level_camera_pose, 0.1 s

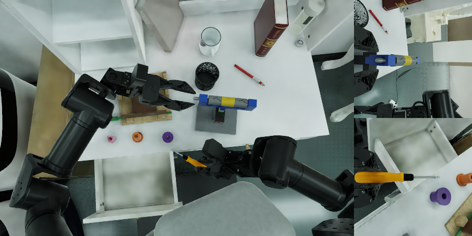R 82 974 20, -52 85 2, 40 22 89, 20. L 47 774 223, 94 34 -10, -10 0 -99, 32. Camera 1003, 0 98 20, 100 0 0
R521744255448585502540522589020 L512693306594534490490500401032

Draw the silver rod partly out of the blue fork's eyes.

R518746254449586503538519591000
